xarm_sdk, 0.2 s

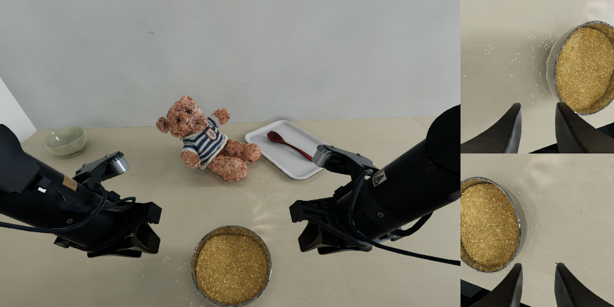R 180 -126 139, 11 41 -90, 6 -91 -41, 25. L 179 129 143, 11 -41 -90, -6 -91 41, 25. Camera 5 -13 459, 77 2 -64, 0 -100 -4
right.set_servo_cartesian([180.3, -125.7, 139.4, -155.6, -7.1, 0.4])
right.set_gripper_position(214)
left.set_servo_cartesian([179.3, 128.9, 143.4, 155.6, -7.3, -0.3])
left.set_gripper_position(217)

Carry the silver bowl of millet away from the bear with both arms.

finish()
